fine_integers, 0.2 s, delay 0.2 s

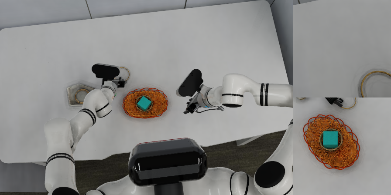R 310 -146 163, 20 20 -96, 72 -69 1, 8. L 481 122 17, 54 -13 -83, -23 -97 0, 29. Camera 17 49 1366, 27 -3 -96, -12 -99 0
31043,-14572,16335,-27685,-11867,-3986,775,48076,12197,1673,29222,-3456,8793,2865

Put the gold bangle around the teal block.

31048,-14571,16334,-27684,-11871,-3988,732,45840,13613,1640,29684,-3494,7654,3018
